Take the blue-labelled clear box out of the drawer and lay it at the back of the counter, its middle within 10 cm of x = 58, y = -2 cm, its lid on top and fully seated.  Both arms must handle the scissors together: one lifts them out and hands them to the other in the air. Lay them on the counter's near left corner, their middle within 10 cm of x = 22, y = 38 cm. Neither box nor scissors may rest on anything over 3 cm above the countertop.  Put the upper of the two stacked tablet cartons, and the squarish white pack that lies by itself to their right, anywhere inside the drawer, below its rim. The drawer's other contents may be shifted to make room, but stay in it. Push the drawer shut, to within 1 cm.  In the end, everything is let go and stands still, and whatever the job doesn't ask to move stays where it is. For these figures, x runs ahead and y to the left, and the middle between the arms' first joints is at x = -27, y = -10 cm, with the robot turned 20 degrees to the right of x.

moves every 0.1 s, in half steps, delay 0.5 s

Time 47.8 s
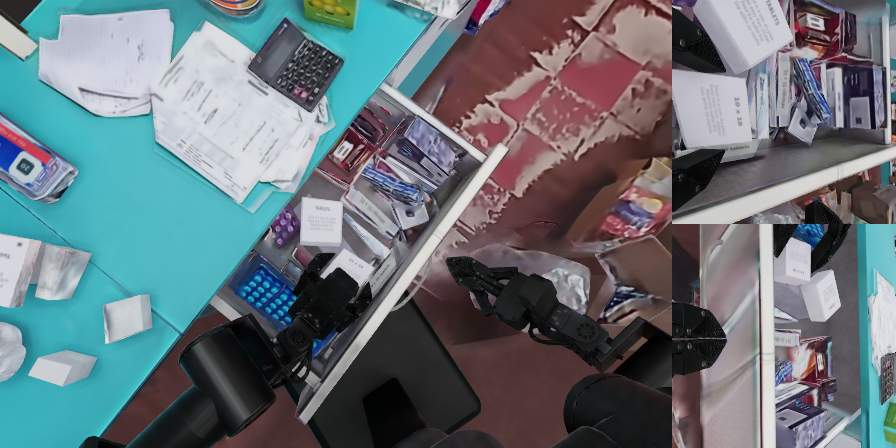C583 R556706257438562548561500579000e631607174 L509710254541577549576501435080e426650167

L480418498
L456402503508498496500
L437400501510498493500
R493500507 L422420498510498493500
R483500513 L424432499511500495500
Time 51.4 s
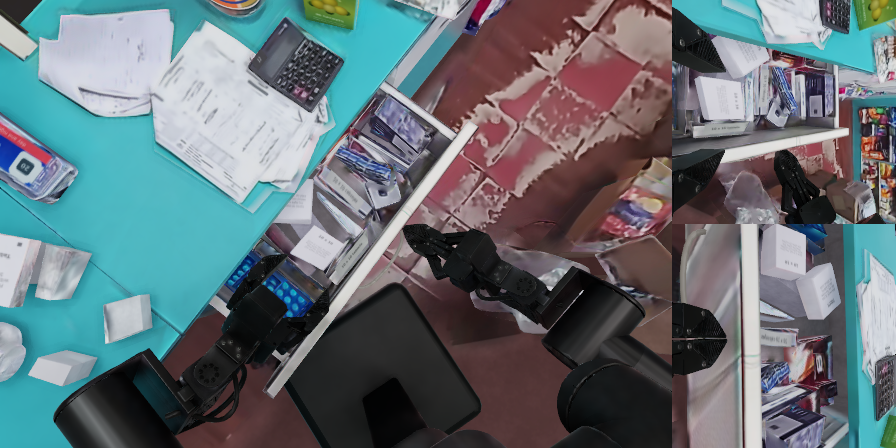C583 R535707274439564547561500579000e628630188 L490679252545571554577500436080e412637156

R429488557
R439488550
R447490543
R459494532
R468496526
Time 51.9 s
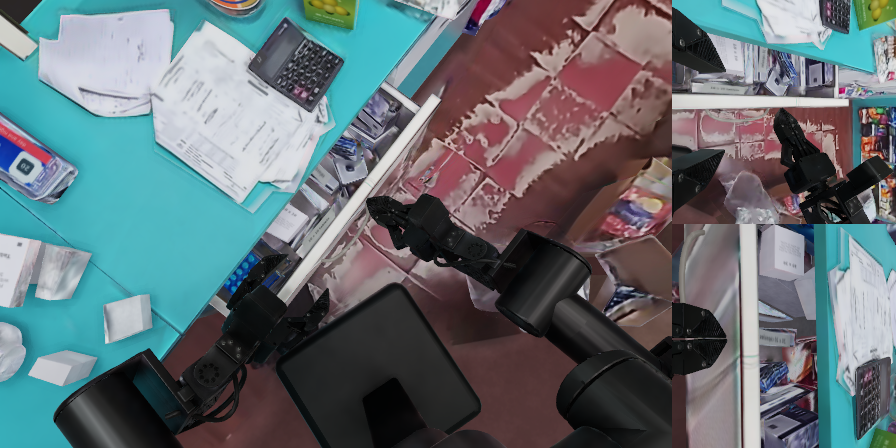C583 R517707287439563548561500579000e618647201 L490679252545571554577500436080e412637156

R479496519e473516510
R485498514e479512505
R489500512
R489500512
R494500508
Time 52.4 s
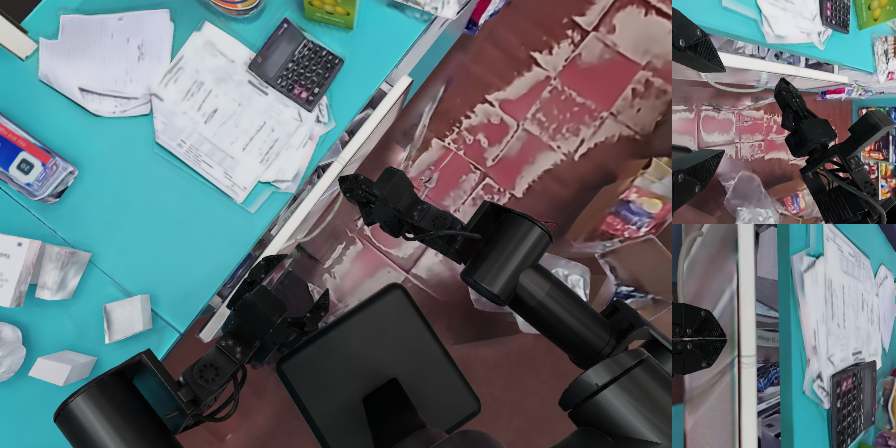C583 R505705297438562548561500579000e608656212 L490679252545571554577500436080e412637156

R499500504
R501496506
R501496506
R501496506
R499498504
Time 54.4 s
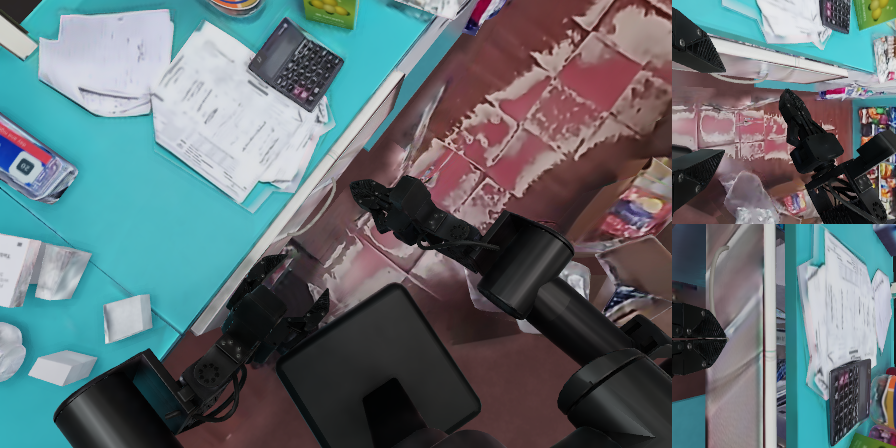C583 R511702293438562548561499579000e613652206 L490679252545571554577500436080e412637156

hold
hold
hold
hold
hold
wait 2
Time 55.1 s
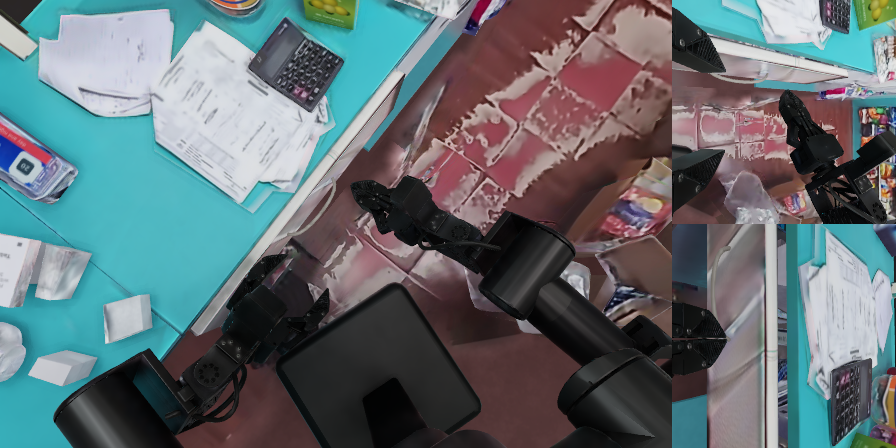C583 R511702293438562548561499580000e613652206 L490679252545571554577500436080e412637156

hold
hold
hold
hold
hold
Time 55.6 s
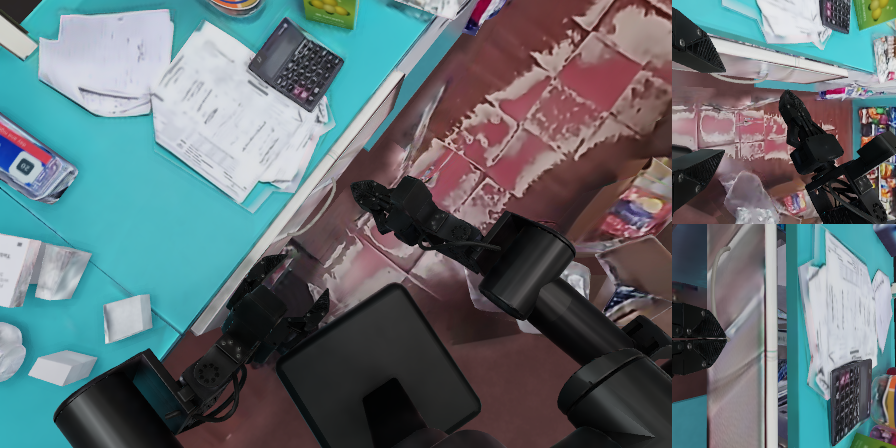C583 R511702293438562548561499580000e613652206 L490679252545571554577500436080e412637156

hold
hold
hold
hold
hold
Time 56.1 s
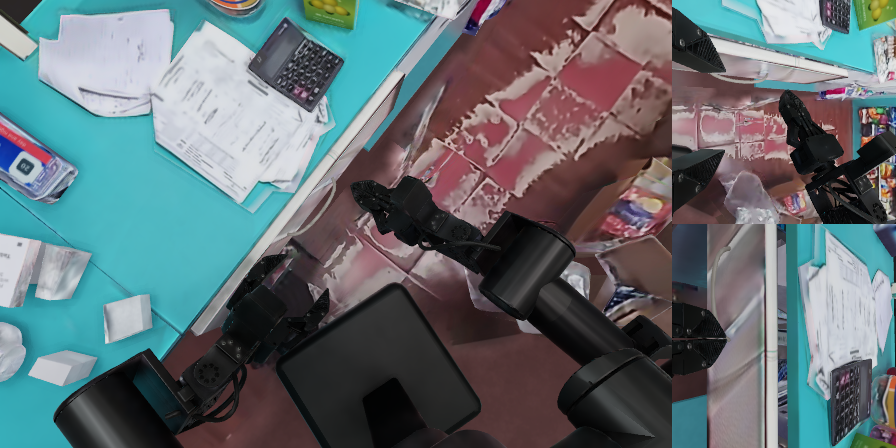C583 R511702293438562548561499580000e613652206 L490679252545571554577500436080e412637156

done
